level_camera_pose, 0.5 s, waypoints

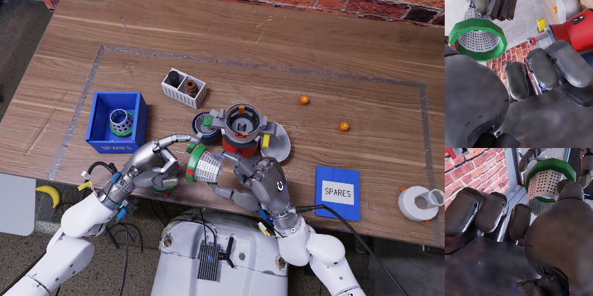R -14 606 187, -93 4 38, -25 68 -69, 49, tips -55 -135 233, -55 -196 234, -20 -138 138, 3 -141 131, 16 -149 122. L -72 613 197, 92 -21 -32, 37 28 89, 92, tips -83 120 213, -86 227 212, -36 150 119, -14 155 117, 2 161 108. Camera 810, 0 93 36, 100 0 0
R497651297407504538475568431049t500500500i500500500m500500500r500500500l500500500 L482653299592479468537528589092t500500500i500500500m500500500r500500500l500500500

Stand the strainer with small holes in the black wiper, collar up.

R497651297407504538475568431002 L487652297592478468537529588095t500501500i500499500
